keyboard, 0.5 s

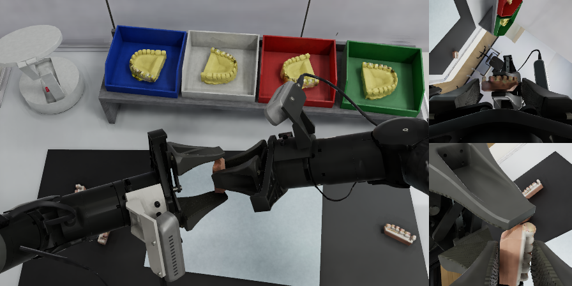R 7 543 251, -90 43 8, 31 51 80, 21. L -5 543 247, 91 17 37, -7 -82 56, 61. Camera 770, -1 88 48, 100 1 0

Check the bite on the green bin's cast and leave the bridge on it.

R> x14 L> s1 x21
